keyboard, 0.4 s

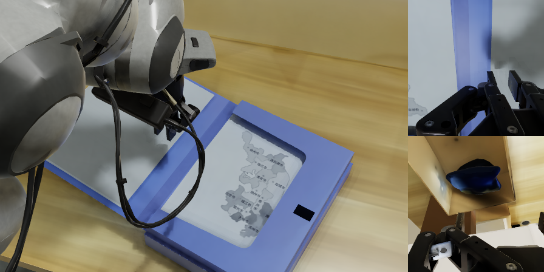R 444 578 215, 23 89 38, -84 -1 54, 87. L -68 855 656, 1 100 -1, -84 1 54, 22. Camera 954, 0 80 60, 100 0 0

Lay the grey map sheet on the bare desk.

L> d30 f4 s18
